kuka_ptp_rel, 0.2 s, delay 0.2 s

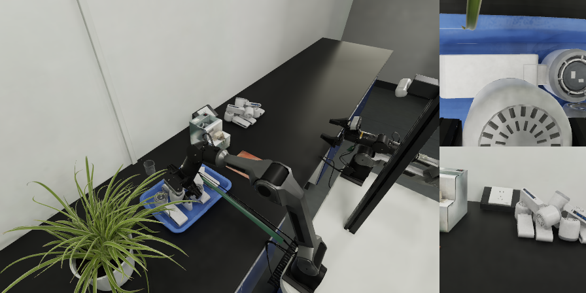R joints 5 1 1 -5 8 -4, 179 -284 187, 100 7 -3, 7 -98 16, 97. L joints 4 120 -103 16 63 -90, 481 381 129, 29 27 -92, 96 -6 29, 57. Camera 0 741 842, 48 -60 -64, -78 -62 0

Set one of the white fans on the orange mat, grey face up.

L: PTP_REL {A1 -0.30, A2 -0.31, A3 -0.47, A4 -1.62, A5 0.12, A6 1.87}
L: GRIP(16.3)
